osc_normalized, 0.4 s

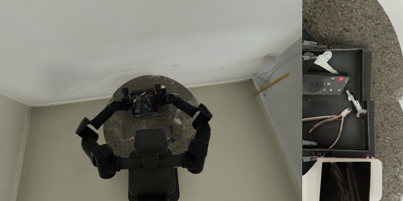R 501 -66 156, 34 14 -93, 14 -99 -9, 19. L 484 164 154, 37 -6 -93, 8 -99 10, 18. Camera 14 -14 1385, 37 0 -93, -5 -100 -2

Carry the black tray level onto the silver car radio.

[0.002, 0.000, 0.015, 0.002, -0.003, 0.004, 0.63, 0.006, 0.005, 0.014, 0.000, 0.000, 0.000, 0.63]
